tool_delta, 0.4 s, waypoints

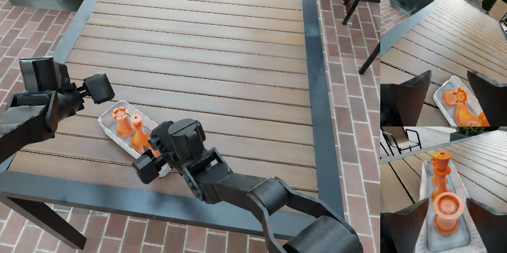R -85 649 385, -57 50 65, 75 -1 66, 60. L -256 564 478, 10 59 80, 93 -34 13, 59. Camera 728, 0 83 55, 100 0 0

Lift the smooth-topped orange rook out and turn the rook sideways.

R499499501500500500465 L500505487498518470505
